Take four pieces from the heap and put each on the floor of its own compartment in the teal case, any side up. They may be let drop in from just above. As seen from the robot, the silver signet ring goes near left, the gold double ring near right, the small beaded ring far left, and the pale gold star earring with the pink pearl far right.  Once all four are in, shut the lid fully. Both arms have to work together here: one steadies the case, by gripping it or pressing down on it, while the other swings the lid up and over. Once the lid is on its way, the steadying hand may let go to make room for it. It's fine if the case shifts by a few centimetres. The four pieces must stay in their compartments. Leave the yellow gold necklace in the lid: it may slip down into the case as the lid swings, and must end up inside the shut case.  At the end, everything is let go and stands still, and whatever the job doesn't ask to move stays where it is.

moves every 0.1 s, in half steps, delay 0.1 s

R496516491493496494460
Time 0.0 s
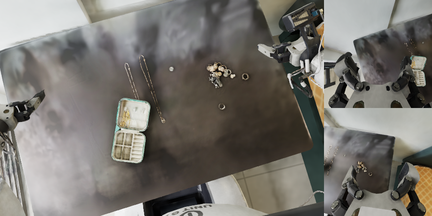C580 R577682331464559573590499544121e629657213 L414676294508557582600498492120e439669176

R493532482488492489460
R484568466473482480460
R477598451461476472460
R475610444456472465460
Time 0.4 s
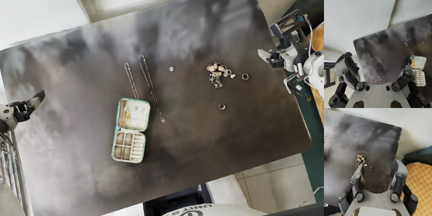C580 R574695323466575556584497554063e629655219 L414676294508557582600498492120e439669176

R473612443454470464472
R481602462460474467487
R486592477465478472500
R491564492475484481500
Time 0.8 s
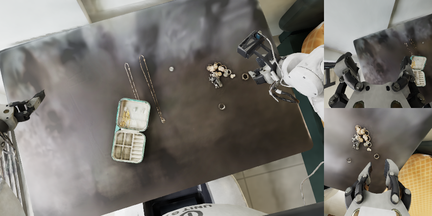C580 R571715314477593528572497569035e627655230 L414676294508557582600498492120e439669176

R496542501484490489500e485494544
R499518504495496495500e501486527
R504504503
hold
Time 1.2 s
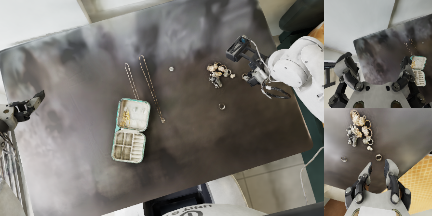C580 R570723313482597518568499574034e623655237 L414676294508557582600498492120e439669176

hold
hold
R499510504
R494520507
R493530505
